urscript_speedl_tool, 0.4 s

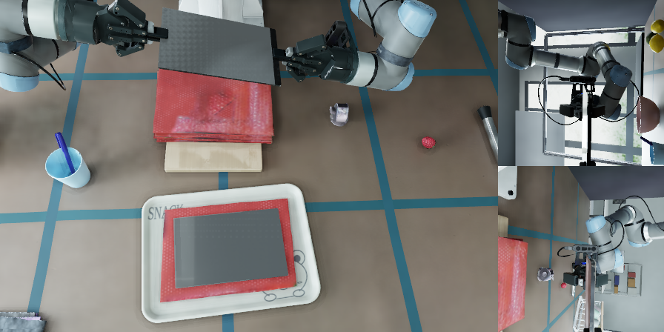R -144 517 510, 97 24 5, 24 -97 2, 7. L 88 574 523, -97 -24 -6, -24 97 -1, 5. Camera 799, 4 91 41, 100 -5 0

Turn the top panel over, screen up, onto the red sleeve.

speedl(in_tool([0.000, 0.000, 0.000, 0.00, -0.01, 0.01]), a=5) # right
rq_move(140) # right
speedl(in_tool([0.000, 0.000, 0.000, 0.00, 0.00, -0.01]), a=5) # left
rq_move(254) # left
